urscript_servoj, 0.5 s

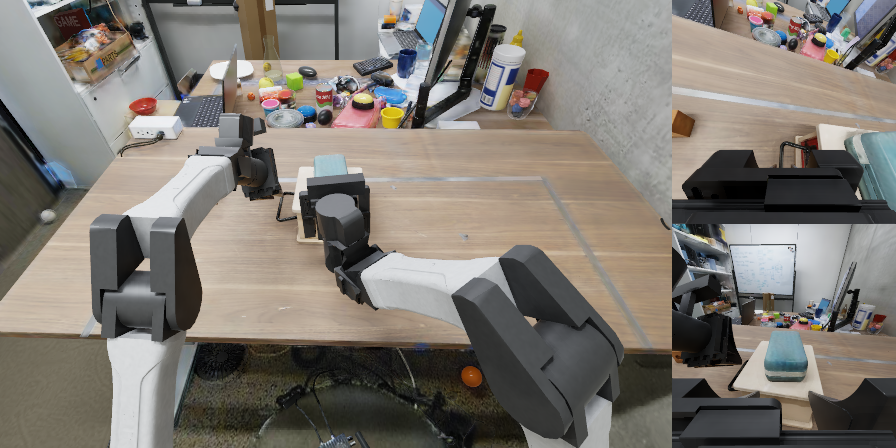R joints 37 123 79 33 30 4, 519 42 119, 98 11 -16, 12 -99 3, 74. L joints -3 137 123 -29 8 -15, 610 180 84, 71 -19 -68, 2 -96 28, 22. Camera 13 24 621, 69 2 -73, 2 -100 -1
servoj([0.6518, 2.1386, 1.3749, 0.5751, 0.5307, 0.0696]) # right
rq_move(1) # right
servoj([-0.0589, 2.3979, 2.1420, -0.4984, 0.1449, -0.2566]) # left
rq_move(181) # left

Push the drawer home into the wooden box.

servoj([0.7331, 1.8496, 1.1793, 0.4920, 0.6105, 0.0967]) # right
rq_move(0) # right
servoj([0.0524, 2.0157, 1.7254, -0.4472, 0.2244, -0.1726]) # left
rq_move(166) # left
